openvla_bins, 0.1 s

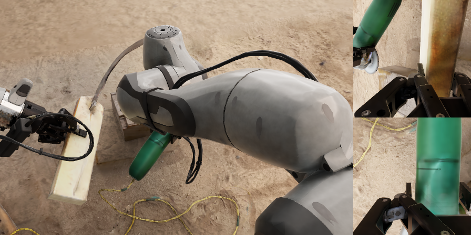R -38 50 864, -4 66 75, -84 -43 33, 65. L -273 53 843, 72 39 57, -68 53 50, 31. Camera 963, 0 -53 -85

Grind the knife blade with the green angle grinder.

123 132 134 131 136 140 73 127 128 125 133 137 118 0
